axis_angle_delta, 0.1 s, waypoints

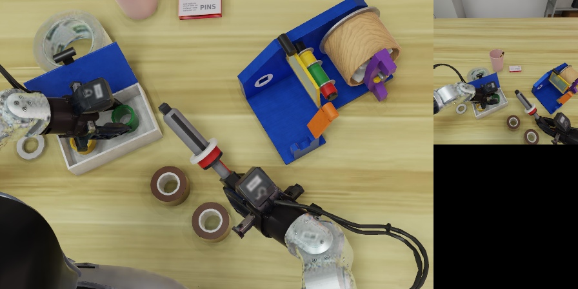R 202 -98 57, 55 68 -48, -75 66 6, 20. L 306 78 39, 27 -57 -78, 91 41 1, 34. Camera 1 -204 877, 30 15 -94, 6 -99 -14

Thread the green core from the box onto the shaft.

right position: 0.0 0.0 0.0; rotation: -0.71 0.59 -0.39 0.5; gripper: 0.0
left position: -0.4 0.7 1.9; rotation: -0.78 0.56 0.27 1.9; gripper: 3.1
